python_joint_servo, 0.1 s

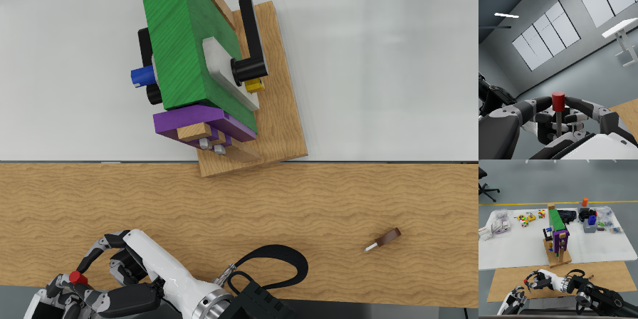R joints 16 -2 25 100 -46 -12 -22, 200 154 215, -30 94 15, 77 34 -55, 13, tips -4 119 202, -4 153 207, -13 120 143, -34 125 144, -52 130 146. L joints 53 10 -67 -98 54 -17 -34, 171 167 183, 61 -65 46, 76 32 -56, 17, tips 11 116 205, 12 155 209, 20 119 144, 41 125 145, 59 131 146. Camera 317 -162 859, 6 22 -97, 12 -97 -21
right.servo_j([0.283, -0.027, 0.434, 1.750, -0.798, -0.202, -0.377])
right.gripper.move(0.013)
right.move_thumb(-0.004, 0.119, 0.202)
right.move_index(-0.004, 0.153, 0.207)
right.move_middle(-0.013, 0.120, 0.143)
right.move_ring(-0.034, 0.125, 0.144)
right.move_little(-0.052, 0.130, 0.146)
left.servo_j([0.920, 0.181, -1.166, -1.705, 0.945, -0.297, -0.586])
left.gripper.move(0.017)
left.move_thumb(0.011, 0.116, 0.205)
left.move_index(0.012, 0.155, 0.209)
left.move_middle(0.020, 0.119, 0.144)
left.move_ring(0.041, 0.125, 0.145)
left.move_little(0.059, 0.131, 0.146)

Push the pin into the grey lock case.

right.servo_j([0.277, -0.008, 0.431, 1.739, -0.796, -0.208, -0.365])
right.gripper.move(0.000)
right.move_index(-0.004, 0.154, 0.208)
left.servo_j([0.930, 0.164, -1.185, -1.707, 0.953, -0.308, -0.575])
